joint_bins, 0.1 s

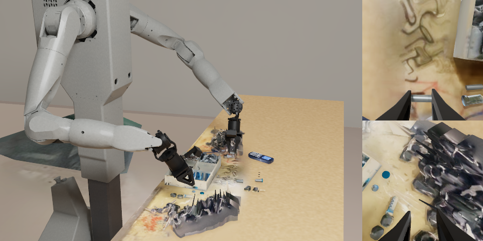R joints -2 -35 16 94 -8 -46 32, 561 -265 109, 45 34 -82, 60 -80 0, 29. L joints 51 41 -83 -71 17 25 45, 607 174 60, 6 -32 -94, -99 -16 -1, 23. Torso joints -87. Base. Camera 1058 -1595 874, -35 87 -34, 93 37 0

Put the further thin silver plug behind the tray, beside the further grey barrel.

128 128 128 128 128 128 128 82 128 128 128 128 128 128 128 48 128 128 128 128
